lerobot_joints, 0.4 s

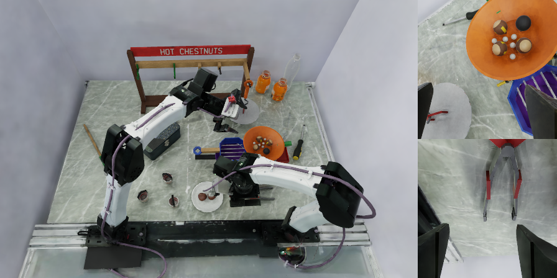R joints 57 83 50 -63 7 -32, 126 -180 72, 6 -16 -99, 100 1 6, 61. L joints -39 119 109 -32 56 62, 340 -124 239, -19 -91 -36, -84 34 -42, 88. Camera -175 17 953, 52 -4 -85, -2 -100 3
{"right_j1.pos": 57.4, "right_j2.pos": 83.4, "right_j3.pos": 50.2, "right_j4.pos": -63.0, "right_j5.pos": 7.1, "right_j6.pos": -32.4, "right_grip.pos": 69, "left_j1.pos": -39.3, "left_j2.pos": 118.6, "left_j3.pos": 108.7, "left_j4.pos": -32.0, "left_j5.pos": 56.2, "left_j6.pos": 62.5, "left_grip.pos": 99}

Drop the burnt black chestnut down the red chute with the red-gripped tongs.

{"right_j1.pos": 54.6, "right_j2.pos": 85.5, "right_j3.pos": 46.8, "right_j4.pos": -57.1, "right_j5.pos": 7.4, "right_j6.pos": -34.9, "right_grip.pos": 69, "left_j1.pos": -39.3, "left_j2.pos": 118.6, "left_j3.pos": 108.7, "left_j4.pos": -32.0, "left_j5.pos": 56.1, "left_j6.pos": 62.5, "left_grip.pos": 99}
